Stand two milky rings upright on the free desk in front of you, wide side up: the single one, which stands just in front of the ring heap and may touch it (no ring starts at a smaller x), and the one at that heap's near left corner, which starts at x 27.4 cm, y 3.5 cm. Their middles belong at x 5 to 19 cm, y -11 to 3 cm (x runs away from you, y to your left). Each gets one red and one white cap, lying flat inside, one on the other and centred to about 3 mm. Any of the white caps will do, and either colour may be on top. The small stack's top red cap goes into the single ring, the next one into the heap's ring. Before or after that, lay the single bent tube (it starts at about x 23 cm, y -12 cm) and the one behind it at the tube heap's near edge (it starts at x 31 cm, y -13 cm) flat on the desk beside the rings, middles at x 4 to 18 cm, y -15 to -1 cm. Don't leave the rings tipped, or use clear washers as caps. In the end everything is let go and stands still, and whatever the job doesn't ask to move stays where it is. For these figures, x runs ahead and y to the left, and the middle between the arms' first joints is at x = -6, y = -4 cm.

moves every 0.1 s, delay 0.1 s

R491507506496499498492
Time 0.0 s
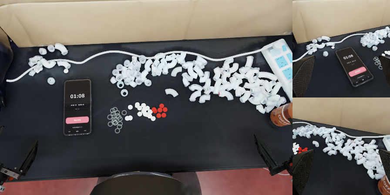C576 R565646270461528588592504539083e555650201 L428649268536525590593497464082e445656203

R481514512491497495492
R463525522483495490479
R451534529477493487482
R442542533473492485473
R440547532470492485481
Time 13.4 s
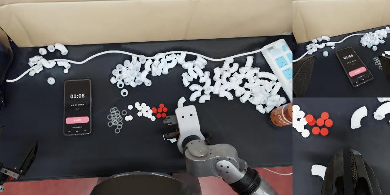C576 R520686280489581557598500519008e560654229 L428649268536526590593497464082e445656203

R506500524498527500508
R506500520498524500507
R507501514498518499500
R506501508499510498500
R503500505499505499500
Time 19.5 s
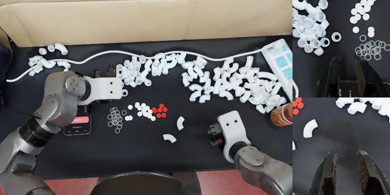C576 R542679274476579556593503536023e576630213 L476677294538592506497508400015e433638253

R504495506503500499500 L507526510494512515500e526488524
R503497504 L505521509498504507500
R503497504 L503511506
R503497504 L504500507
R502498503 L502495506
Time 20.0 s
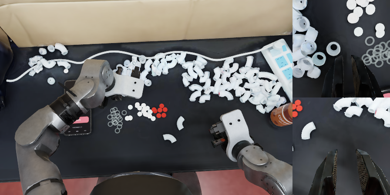C576 R543678275476578558593502536023e576630212 L479688296521597492482496402009e443636263

R501499502 L503494506
L503494505
L503494506
L503494505
L502494505
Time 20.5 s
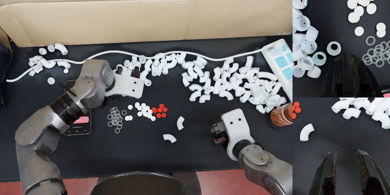C576 R544678276476578559593501536023e576630213 L479688297521598493482496402009e443636263

L502496503
L501498501
hold
hold
L501503503
L501506506
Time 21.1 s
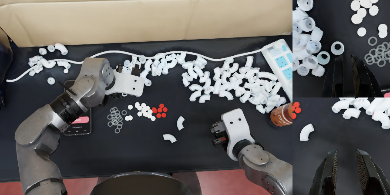C576 R544678276476577559593501536023e576630213 L480687298522597494482498402009e444636264

L501512505
L501517502
L501516500
L499514498
L498509498
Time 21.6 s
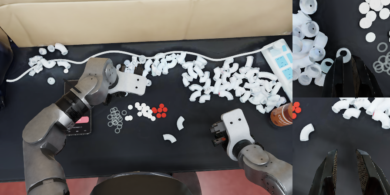C576 R544678276476578559593501536023e576630213 L481691300523597494482499402009e446637264

L498506498
L498504498
L498504498
L498504498
L498504498
L498503498
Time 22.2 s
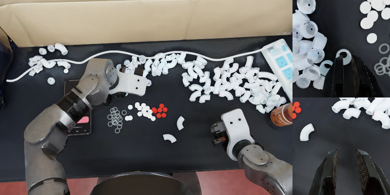C576 R544678276476578559593501536023e576630213 L482692299523597494482498402009e447638264

L498502499
hold
hold
hold
L500500500500501500491
